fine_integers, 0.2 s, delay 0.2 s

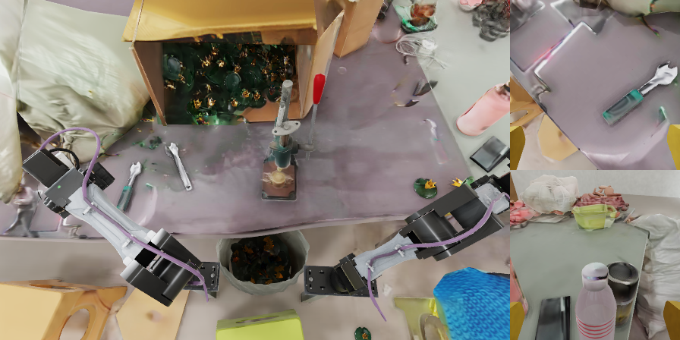R 280 -733 261, 49 -87 -11, -87 -49 0, 92. L 179 478 212, 36 43 -83, 76 -65 0, 93. Camera -114 17 929, 46 1 -89, 4 -100 0
28043,-73289,26124,16697,-9823,15049,9198,17884,47834,21153,-25306,-11668,-7765,9275

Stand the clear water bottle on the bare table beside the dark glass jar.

27751,-72815,23346,17338,-10153,14509,9252,17873,47839,21149,-25289,-11692,-7751,9300
